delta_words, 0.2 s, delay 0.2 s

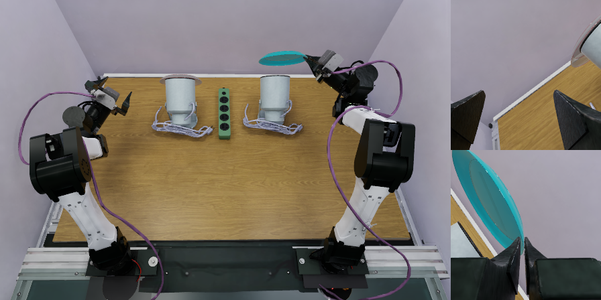R 265 571 704, -73 -19 66, 60 -63 48, 4. L -345 645 647, 44 -23 87, 81 53 -26, 82. Camera 854, 1 85 53, 100 -1 0

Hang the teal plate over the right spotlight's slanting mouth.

R left 1 down 68 away 40 cw 1 tipleft 1 close 4 L right 0 tipaway 0 open 1
